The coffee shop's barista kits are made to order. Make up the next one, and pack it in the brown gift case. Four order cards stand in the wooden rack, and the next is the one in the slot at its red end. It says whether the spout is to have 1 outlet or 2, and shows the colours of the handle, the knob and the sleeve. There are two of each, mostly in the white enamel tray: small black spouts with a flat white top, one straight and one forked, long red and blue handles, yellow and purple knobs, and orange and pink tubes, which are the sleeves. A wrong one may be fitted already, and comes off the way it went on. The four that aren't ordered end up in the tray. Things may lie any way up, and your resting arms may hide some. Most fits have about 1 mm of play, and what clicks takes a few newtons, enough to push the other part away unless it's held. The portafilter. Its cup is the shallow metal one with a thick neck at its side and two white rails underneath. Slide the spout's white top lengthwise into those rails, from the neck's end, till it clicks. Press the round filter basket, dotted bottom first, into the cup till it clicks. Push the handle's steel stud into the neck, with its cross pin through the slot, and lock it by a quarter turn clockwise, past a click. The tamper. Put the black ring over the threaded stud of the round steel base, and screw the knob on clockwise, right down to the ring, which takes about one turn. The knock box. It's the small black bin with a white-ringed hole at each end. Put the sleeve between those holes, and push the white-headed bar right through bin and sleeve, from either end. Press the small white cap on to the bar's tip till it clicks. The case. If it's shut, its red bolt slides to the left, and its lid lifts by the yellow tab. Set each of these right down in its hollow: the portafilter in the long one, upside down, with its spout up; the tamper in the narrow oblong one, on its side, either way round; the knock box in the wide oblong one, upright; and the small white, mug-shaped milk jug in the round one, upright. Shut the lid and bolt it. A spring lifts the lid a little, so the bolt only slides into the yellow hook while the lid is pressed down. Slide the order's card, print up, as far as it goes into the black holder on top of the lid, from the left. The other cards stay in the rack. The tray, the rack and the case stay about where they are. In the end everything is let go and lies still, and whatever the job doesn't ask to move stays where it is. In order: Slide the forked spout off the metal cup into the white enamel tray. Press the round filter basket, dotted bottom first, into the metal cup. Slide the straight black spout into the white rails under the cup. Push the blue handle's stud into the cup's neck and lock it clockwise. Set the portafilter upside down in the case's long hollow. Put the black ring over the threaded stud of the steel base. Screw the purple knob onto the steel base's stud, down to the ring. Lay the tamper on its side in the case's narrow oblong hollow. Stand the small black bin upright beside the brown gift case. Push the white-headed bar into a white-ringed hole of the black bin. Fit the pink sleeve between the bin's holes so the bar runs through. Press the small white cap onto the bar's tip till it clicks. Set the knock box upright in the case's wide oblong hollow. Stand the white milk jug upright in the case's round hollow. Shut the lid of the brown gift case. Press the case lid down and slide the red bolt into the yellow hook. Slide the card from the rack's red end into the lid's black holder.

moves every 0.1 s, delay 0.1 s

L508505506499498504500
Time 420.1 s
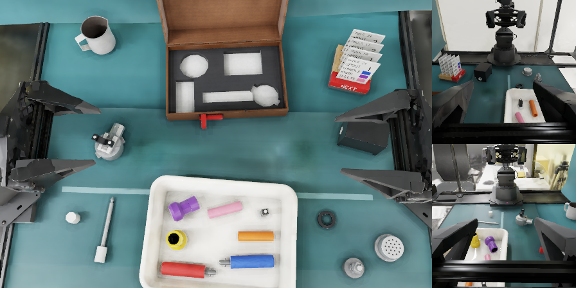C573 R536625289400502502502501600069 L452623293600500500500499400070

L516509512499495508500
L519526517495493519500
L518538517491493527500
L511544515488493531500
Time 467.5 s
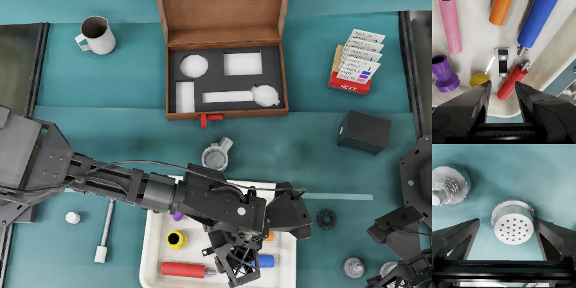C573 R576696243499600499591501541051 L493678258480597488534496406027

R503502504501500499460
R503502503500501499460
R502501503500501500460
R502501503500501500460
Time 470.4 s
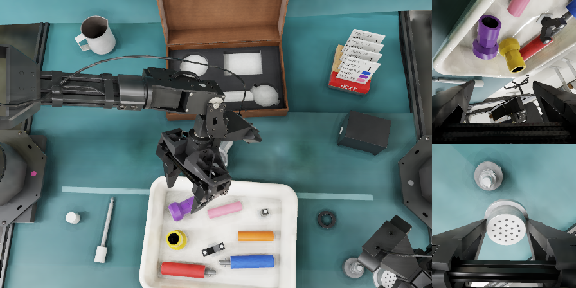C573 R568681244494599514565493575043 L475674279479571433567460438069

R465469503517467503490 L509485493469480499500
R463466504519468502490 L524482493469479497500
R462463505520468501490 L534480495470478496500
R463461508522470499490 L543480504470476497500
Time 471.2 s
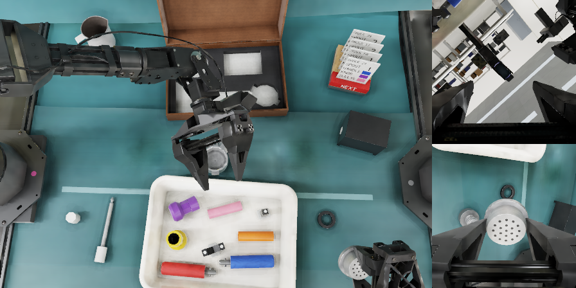C573 R548661254478581555491442581043 L499655285535511407572434520069

R465478539531480491490 L539465527475478493500
R463482538530481491490 L524479515483487496500
R463484536529481491490 L512493507491494499500
R465484533529481489490 L505504503496498501500
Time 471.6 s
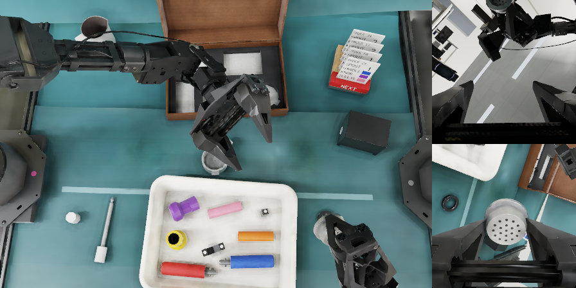C573 R536657267472560575462421549043 L508645291551491415562435544069

R467484532529482487490 L503506501497499501500
R469484530530484486490 L503506501497499501500
R470484529530485486490 L503507501497499501500
R472483526530486485490 L502505500
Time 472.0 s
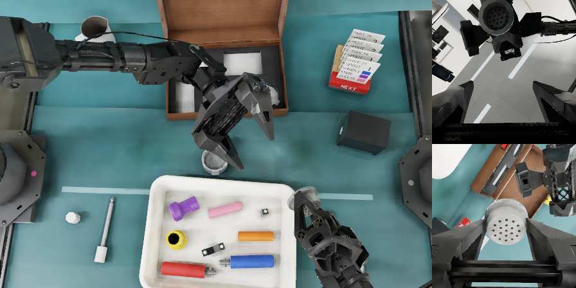C573 R526653277463538585438422508043 L509646292552490415562436546069

R472483525530487483490 L501502499
R475478514527487486490
R477473505525486489490
R485478499515491496490
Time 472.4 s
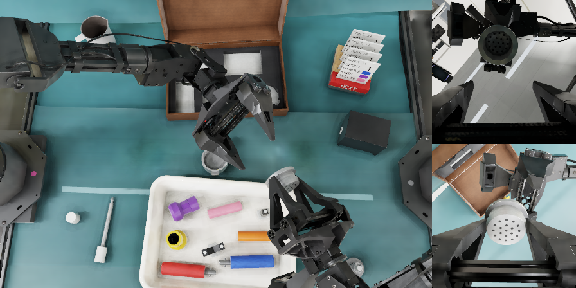C573 R518648283454517587425440472043 L509647292553489416562437547069

R492485500507496500490
R496491500
R497492501
R498492501
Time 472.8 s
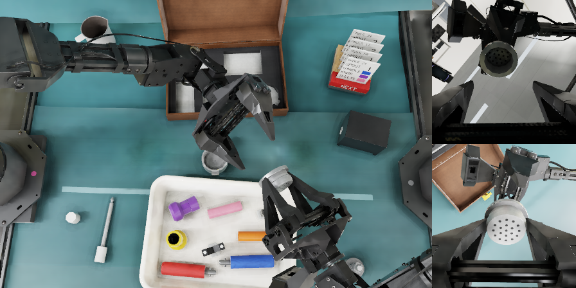C573 R516647282451514586425443466043 L509647292553489416562437547069

R498492501
R498493501
R499494501
R499495501
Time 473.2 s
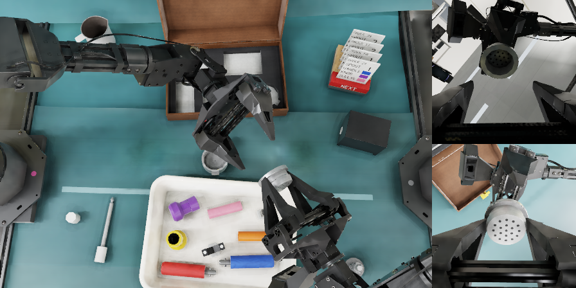C573 R516646283451512586425444465043 L509647292553489416562437547069

R499496500
R499496499
R500497500
hold
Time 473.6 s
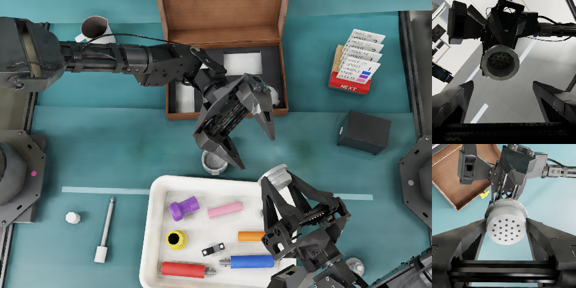C573 R516645283451512586426443466043 L509647292553489416562437547069

hold
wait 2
L502501488500503500500
L504501475501505499500
L508500472500504499500
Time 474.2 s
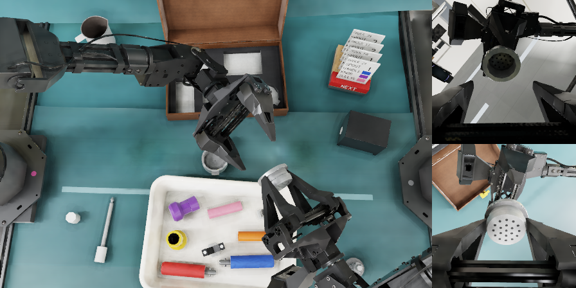C573 R516645283451512586426442466043 L510647289551489415562436546069

L511498477
L511499488500499500500
L510499496500497501500
L507500500500497501500
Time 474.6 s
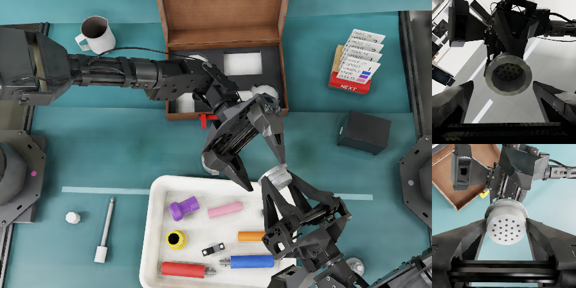C573 R516645283451512586426442466043 L513646282550488414562436545069

L505501501
L503500501
hold
hold
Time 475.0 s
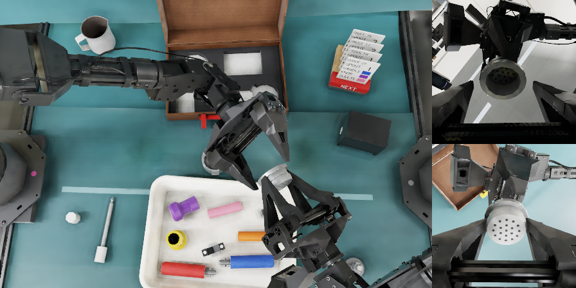C573 R516645283451512586426442466043 L514646283551488415561435545069

hold
L500501500499500501460
L500501500499500501460
L500501500499500501460
